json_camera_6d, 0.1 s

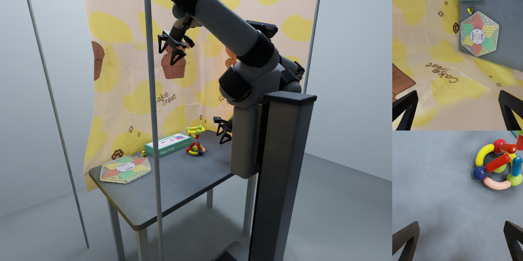R 140 46 1225, -57 74 36, -11 -50 86, 90. L -130 -325 910, -48 68 55, 59 71 -37, 89. Camera 607, 0 -94 -34
{"right": {"position": [0.140, 0.046, 1.225], "rotation": [-0.814, -0.448, -0.369, -0.113, -0.502, 0.857], "gripper": 0.090}, "left": {"position": [-0.130, -0.325, 0.910], "rotation": [0.648, -0.147, 0.747, 0.592, 0.714, -0.373], "gripper": 0.089}}

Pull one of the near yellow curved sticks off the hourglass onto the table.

{"right": {"position": [0.125, 0.052, 1.230], "rotation": [-0.738, -0.591, -0.326, 0.012, -0.495, 0.869], "gripper": 0.046}, "left": {"position": [-0.123, -0.339, 0.940], "rotation": [0.718, -0.026, 0.695, 0.531, 0.666, -0.524], "gripper": 0.089}}
